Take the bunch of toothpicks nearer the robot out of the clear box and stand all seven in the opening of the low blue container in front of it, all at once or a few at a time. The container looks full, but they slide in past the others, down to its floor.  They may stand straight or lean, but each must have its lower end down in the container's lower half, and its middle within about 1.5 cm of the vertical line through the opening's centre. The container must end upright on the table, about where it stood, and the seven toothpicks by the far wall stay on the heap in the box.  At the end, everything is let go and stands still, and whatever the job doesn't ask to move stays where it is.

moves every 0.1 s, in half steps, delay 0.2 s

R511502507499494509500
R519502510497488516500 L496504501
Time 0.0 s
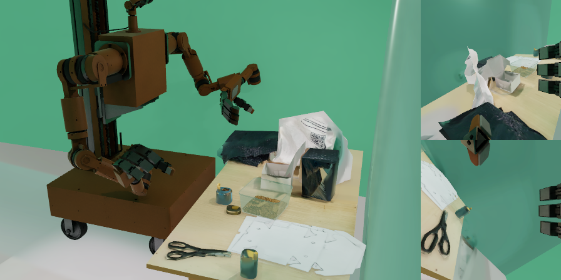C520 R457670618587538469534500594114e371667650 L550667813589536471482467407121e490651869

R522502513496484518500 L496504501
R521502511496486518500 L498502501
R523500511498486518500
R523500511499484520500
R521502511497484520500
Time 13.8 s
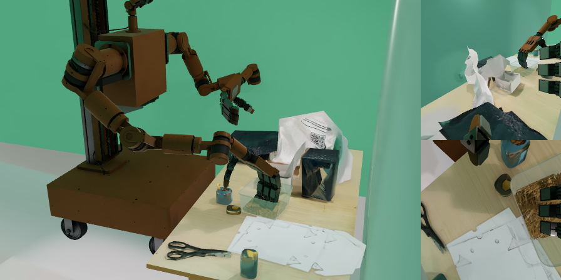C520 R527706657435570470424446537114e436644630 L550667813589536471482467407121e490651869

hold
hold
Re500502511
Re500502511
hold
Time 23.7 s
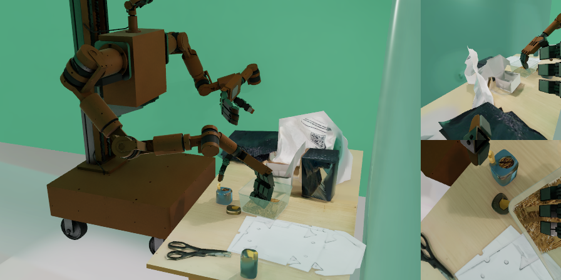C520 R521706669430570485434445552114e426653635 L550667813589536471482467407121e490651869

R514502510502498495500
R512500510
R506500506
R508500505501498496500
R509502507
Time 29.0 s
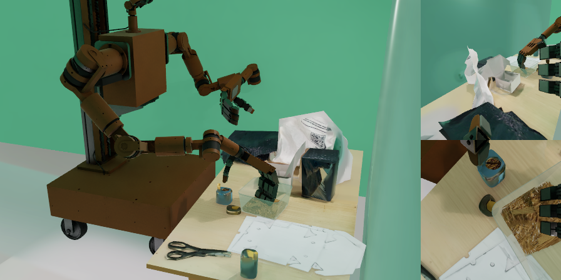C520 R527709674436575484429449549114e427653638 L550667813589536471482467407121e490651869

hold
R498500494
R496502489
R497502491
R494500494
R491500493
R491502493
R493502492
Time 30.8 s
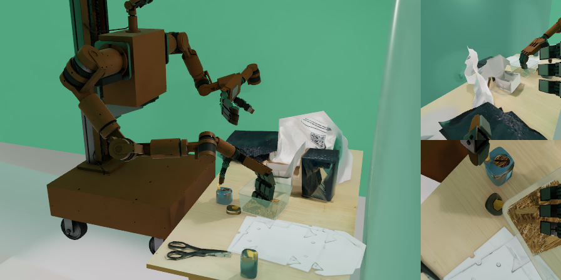C520 R523710671436575485429449548114e423655636 L550667813589536471482467407121e490651869

R497500497
R497500497
R497500497
R495500498
R495500498
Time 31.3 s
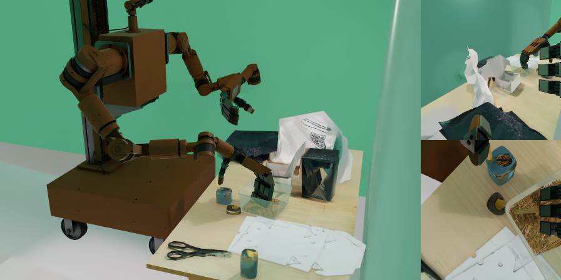C520 R522710670436575484429449548114e422655635 L550667813589536471482467407121e490651869

R496502495
R497502497
hold
hold
hold
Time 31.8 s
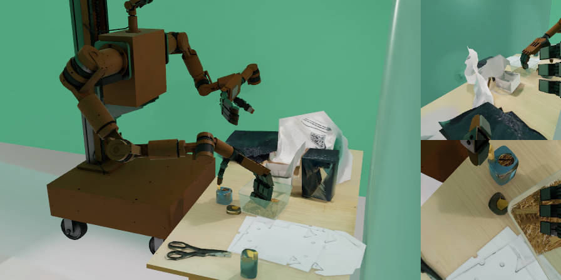C520 R521710670436575485429449548114e421655635 L550667813589536471482467407121e490651869

hold
R501498504500502500500
R503496508500504500500
R503496508500506500500
R502498506
R500498506
R502498506500506500500
R502500506500510500500
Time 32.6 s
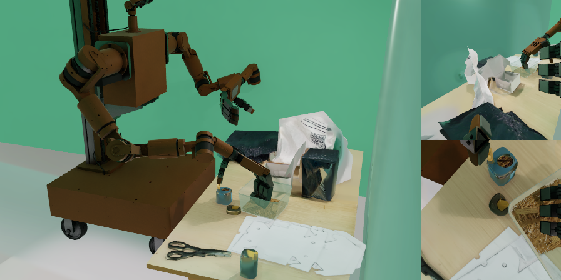C520 R521709670435575487431449550114e421656636 L550667813589536471482467407121e490651869

R504500505499508498500
R501500504499506498500
R501500504500508500500
R501500504500508500500
R503500503498506501500
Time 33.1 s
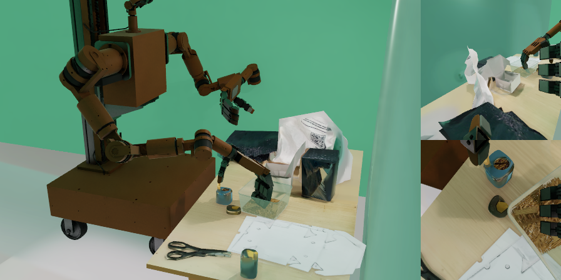C520 R521709672434575491434449555114e420657637 L550667813589536471482467407121e490651869

R503500503498506501500
R501500504500506500500
R503500503500506500500
R501500504500506500500
R503500503499506498500
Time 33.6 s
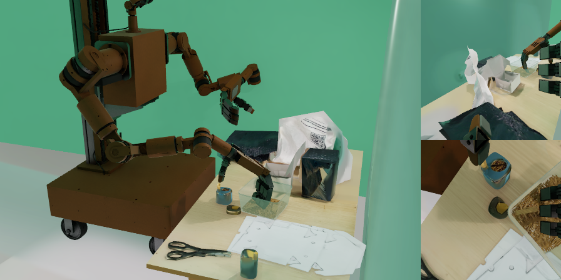C520 R521709673433574495438448559114e419657639 L550667813589536471482467407121e490651869

R504500505499508498500
R501500504500506500500
hold
hold
hold
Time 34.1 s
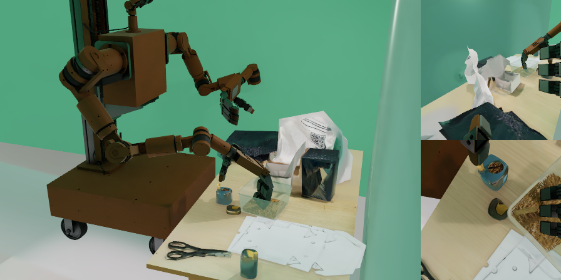C520 R522709674434575499441449563114e418658641 L550667813589536471482467407121e490651869

hold
R500496500
R500492500
R501490502
R500488500
R496490495
R494494489499500503500
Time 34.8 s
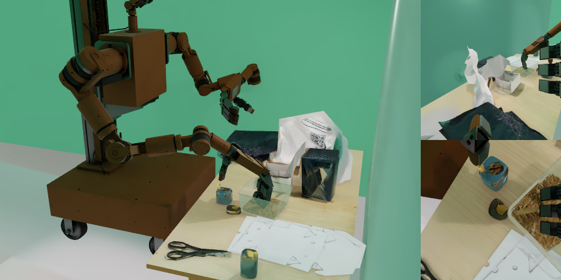C520 R522708674434575499441449563114e418658641 L550667813589536471482467407121e490651869

R491494488498498505500
R491496488
R494496489499498503500
R495496493
R495496493499500503500
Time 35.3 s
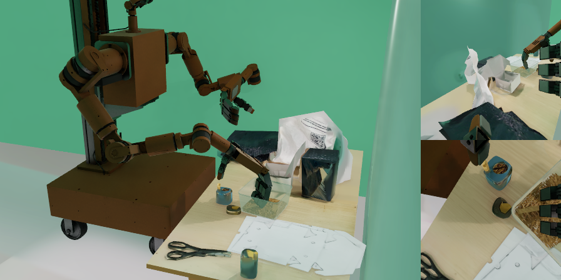C520 R520706672432573497442448563114e419658640 L550667813589536471482467407121e490651869

R494498494
R494498496499498503500
R494498496
R496498495501498502500
R496498495
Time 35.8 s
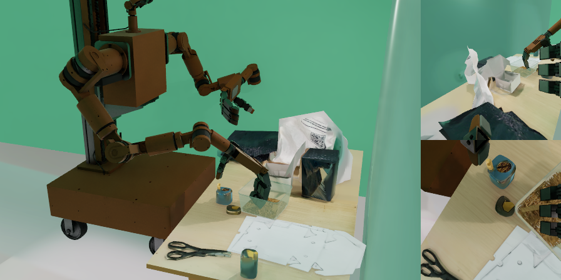C520 R519705671430572496442447562114e419657639 L550667813589536471482467407121e490651869

R497498497499500503500
R497498497
R499498496
R499502498
R499504498
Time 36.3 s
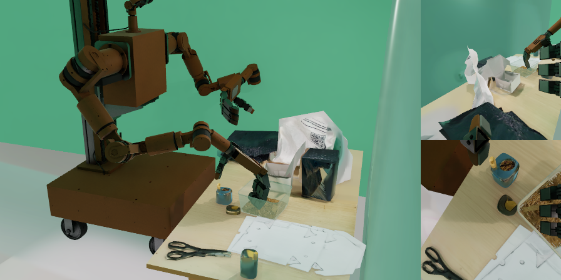C520 R518705670429570495443446562114e420657638 L550667813589536471482467407121e490651869

R499504498
R500504500
R500504500
hold
R500504500
R500504500
R500504500
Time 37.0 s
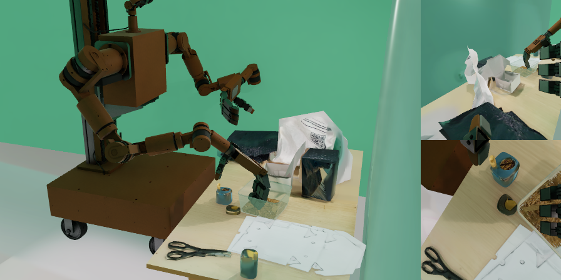C520 R518706669429571495443447562114e419657638 L550667813589536471482467407121e490651869

hold
hold
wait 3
R500502500501498502500
R500504500
hold
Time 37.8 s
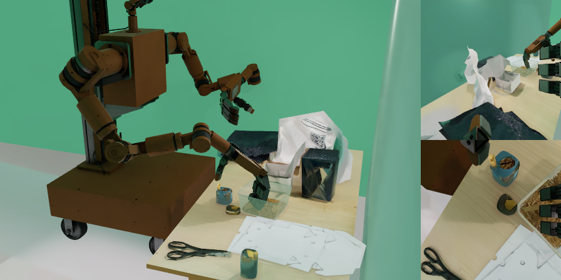C520 R518707669429570495443446562114e419657638 L550667813589536471482467407121e490651869

R500504500
hold
hold
R502500499
R503498503
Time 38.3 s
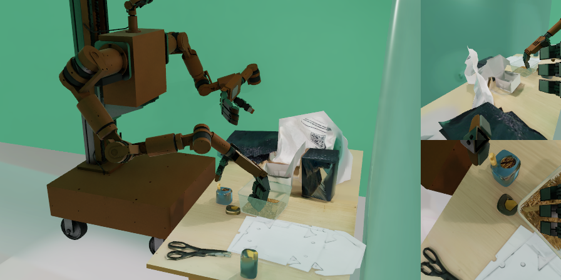C520 R517708669429570495443446562114e419657638 L550667813589536471482467407121e490651869

R501500504
R501500504
R503500503
R505500502
R504500501
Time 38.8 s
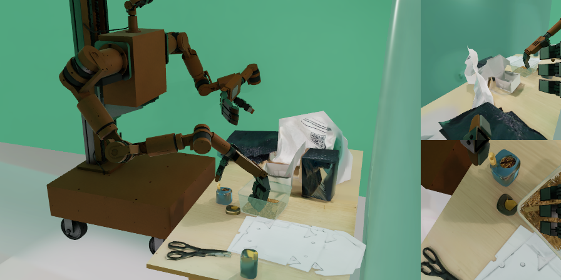C520 R518708669429570495443446562114e420657638 L550667813589536471482467407121e490651869

R504500501
R504500501
R505500502
R505500502
R505498502
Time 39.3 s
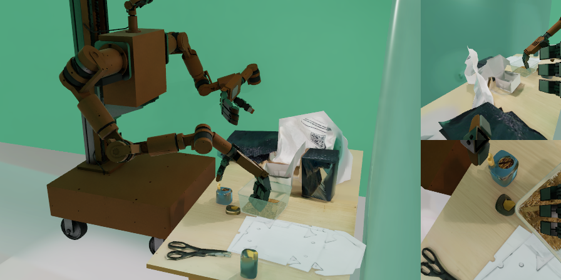C520 R519708670428570495443446562114e421656639 L550667813589536471482467407121e490651869

R503500501
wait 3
R503498501
R505498502
R505500502
R505500502
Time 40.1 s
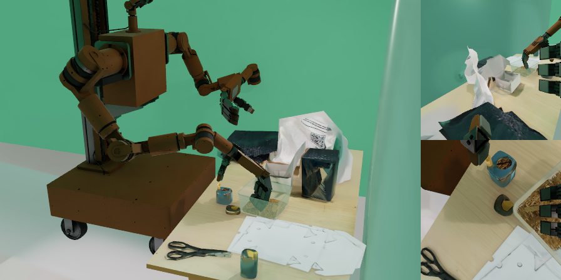C520 R520708670428570495443446562114e422656639 L550667813589536471482467407121e490651869

R505500502
R505500502
R504500501
R505498502
R503500503
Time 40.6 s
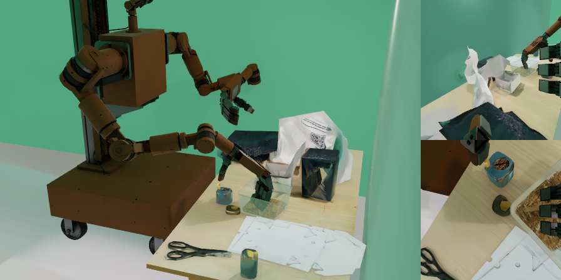C520 R521708671428570495443446562114e423655640 L550667813589536471482467407121e490651869

R503500501
R503500501
R505500502
R505500502
R505500502
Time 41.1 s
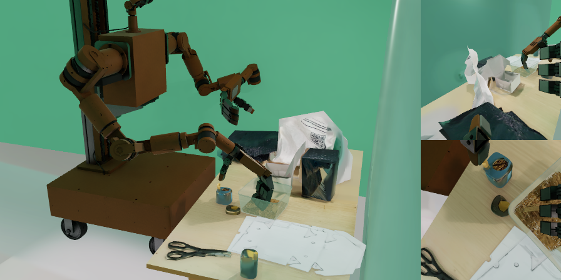C520 R522708671428570495443446562114e423655640 L550667813589536471482467407121e490651869

R505500502
hold
hold
hold
hold
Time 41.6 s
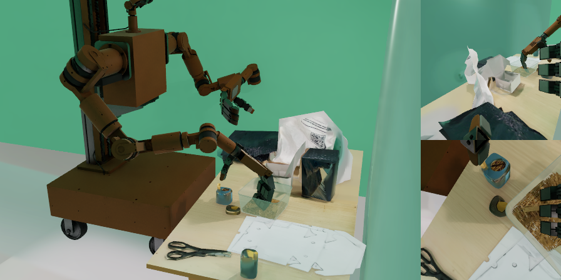C520 R523708672428570495443446562114e424655640 L550667813589536471482467407121e490651869

hold
R498498501
R495498504
R499494503
R502490499
R502490495
R501490491
R495494487500498500500
R493496486500494500500
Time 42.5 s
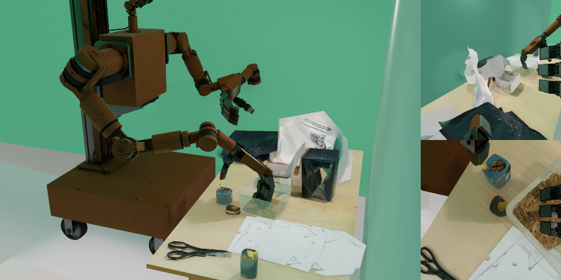C520 R523706672428570495443446562114e425654640 L550667813589536471482467407121e490651869

R493498486500492500500
R496496489500492500500
R497498492
R497500492502496499500
R497500491500494500500
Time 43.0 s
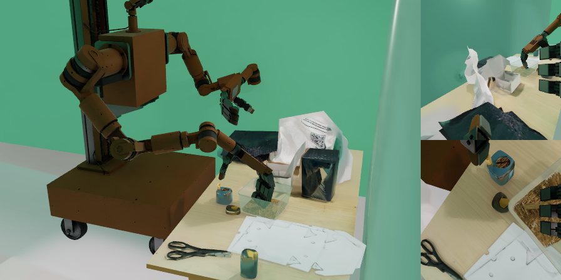C520 R522705669429570491439447559114e425654638 L550667813589536471482467407121e490651869

R495498493
R497498492500496500500
R497500492
R499500496503498501500
R498500494500496500500
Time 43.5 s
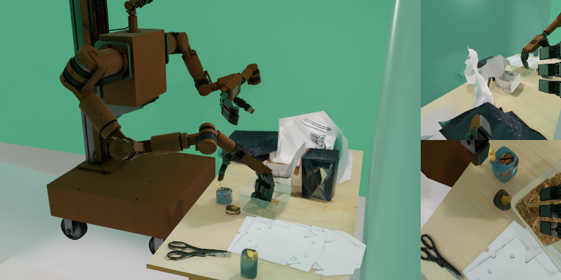C520 R521705666430570488437447556114e424654636 L550667813589536471482467407121e490651869

R498498494
R497500497
R497502499500498500500
R500504500
R501504502499498498500
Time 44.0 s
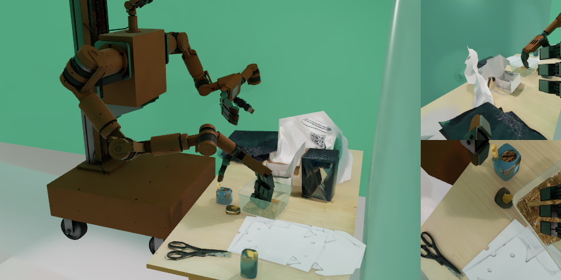C520 R521705665430570486436447555114e424653635 L550667813589536471482467407121e490651869

R499502503497496497500
R499502503
R499504504
R499502504
R499502504503500501500
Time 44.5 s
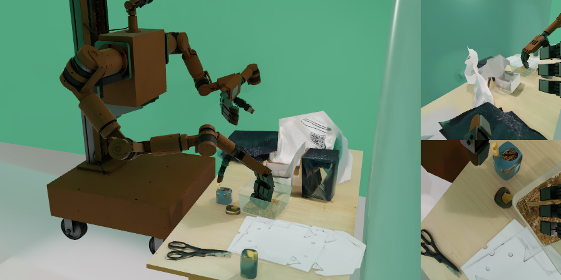C520 R520706665431571483434448554114e424654635 L550667813589536471482467407121e490651869

R499502504
R501502504
hold
hold
hold
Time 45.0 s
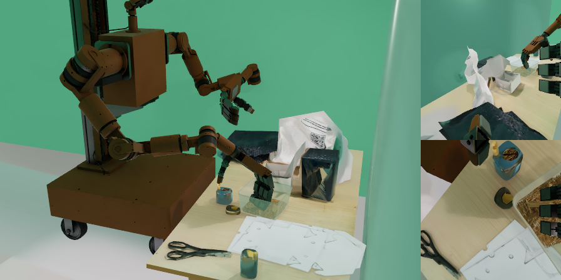C520 R520707665431570484434447554114e424654635 L550667813589536471482467407121e490651869

hold
R500502500
R500504500
R500506500
R500506500
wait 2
R502500499
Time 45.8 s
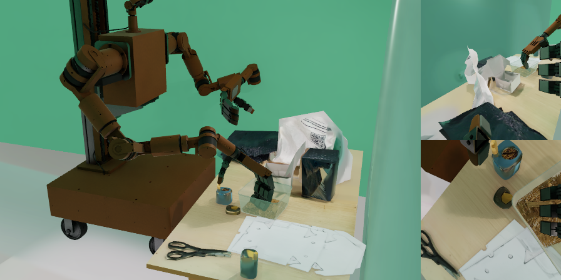C520 R521708665431571484434448554114e424654635 L550667813589536471482467407121e490651869

R503498497
hold
R501500497
R502500495
R502500495
R502500495
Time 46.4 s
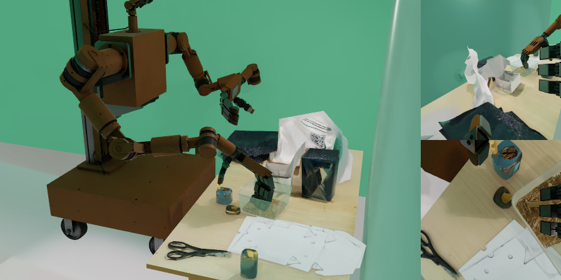C520 R521708665431570484434448554114e424654635 L550667813589536471482467407121e490651869

R502500495
R501500496
R501500496
R501500497497502499500
R503500497
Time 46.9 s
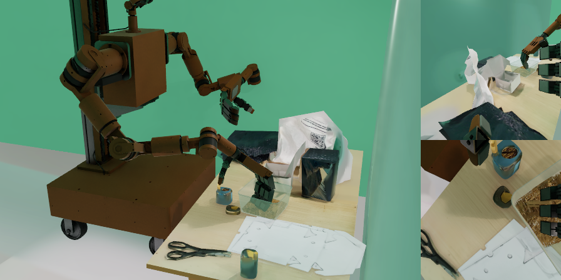C520 R521708665431571484434447554114e425653635 L550667813589536471482467407121e490651869

R502500495
R503500497
hold
hold
hold
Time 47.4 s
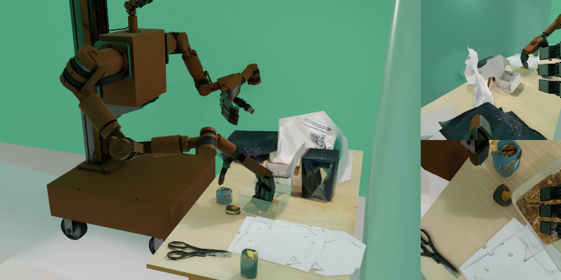C520 R522708664431571484434448555114e424653635 L550667813589536471482467407121e490651869

hold
R498498501
R498496501
R498494501
R500492500
R496492501501500502500
R493492505
R495494508
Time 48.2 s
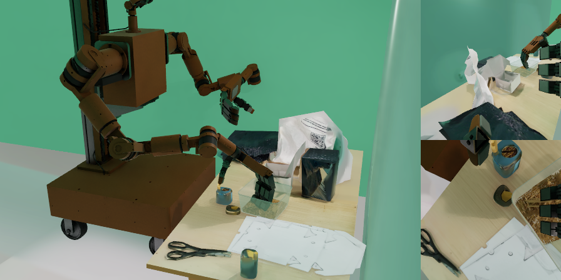C520 R521707664431570484434448555114e424653635 L550667813589536471482467407121e490651869

R495498510
R496500508
R496500508
R496500508502498499500
R498500507
